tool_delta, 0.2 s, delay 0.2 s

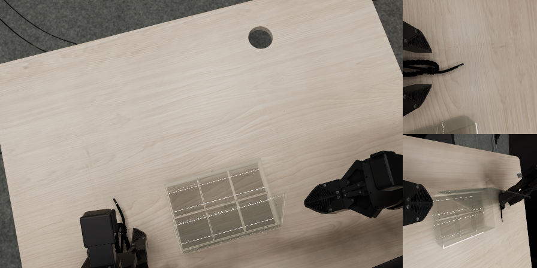R 184 844 123, -70 71 -13, -14 4 99, 0. L -144 928 66, -7 86 50, 99 0 13, 50. Camera 956, 0 96 27, 100 0 0

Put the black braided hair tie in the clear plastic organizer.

L495500508500500500499
